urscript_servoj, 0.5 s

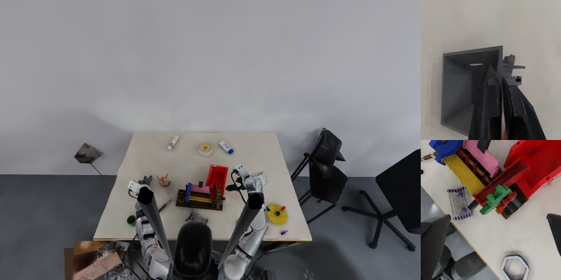R joints -123 -56 87 52 49 63 91, 348 -142 263, 17 60 -78, 68 -64 -35, 82. L joints -57 48 -1 55 -86 18 30, 425 390 77, 72 40 -57, 69 -45 56, 5. Camera -49 -47 1061, 65 3 -76, 6 -100 1
servoj([-2.1412, -0.9839, 1.5218, 0.9068, 0.8607, 1.1021, 1.5921]) # right
rq_move(1) # right
servoj([-0.9971, 0.8317, -0.0090, 0.9626, -1.5077, 0.3072, 0.5216]) # left
rq_move(240) # left

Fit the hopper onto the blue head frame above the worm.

servoj([-0.9941, 0.8415, 0.0042, 0.9449, -1.5190, 0.2945, 0.5175]) # left
rq_move(255) # left
